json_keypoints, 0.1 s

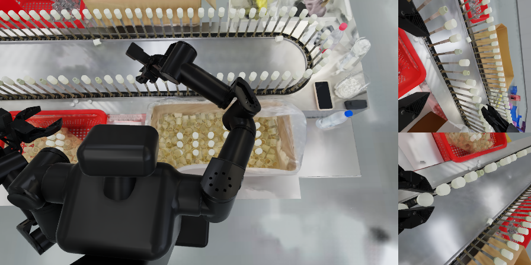R 475 124 376, 21 57 -80, 94 -35 -1, 28. L 259 443 412, 75 -30 -59, -38 -93 0, 103. Camera 30 -177 1322, 22 2 -98, 10 -100 0
{"right": {"points": [450.3, 55.9, 471.4, 452.6, 132.5, 376.2, 497.2, 116.0, 375.9]}, "left": {"points": [169.1, 479.0, 482.6, 235.8, 385.7, 411.6, 282.1, 499.7, 411.9]}}

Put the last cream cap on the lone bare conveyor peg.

{"right": {"points": [451.1, 55.0, 467.2, 459.0, 129.5, 371.8, 493.3, 116.8, 371.6]}}
